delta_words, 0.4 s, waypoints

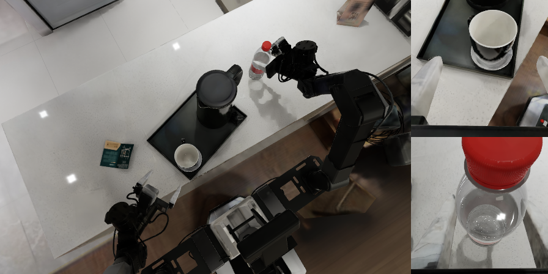R 216 794 495, -61 48 63, 72 0 69, 64. L -134 778 36, 43 44 79, 88 2 -48, 101. Camera 955, 0 97 23, 100 0 0

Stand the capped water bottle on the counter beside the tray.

R right 2 down 14 near 1 ccw 1 tipleft 1 close 40 L right 10 down 25 away 16 tipnear 1 cw 4 tipright 1
